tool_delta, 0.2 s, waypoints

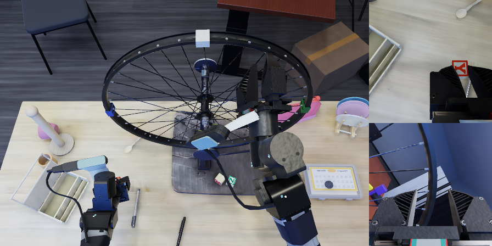R 141 491 404, -2 -30 95, 34 -90 -28, 56. L -262 997 323, -11 74 67, 98 -4 20, 28. Camera 1117, -2 88 48, 100 3 0

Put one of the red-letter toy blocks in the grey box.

R500501499500501500499 L526442502512497488495
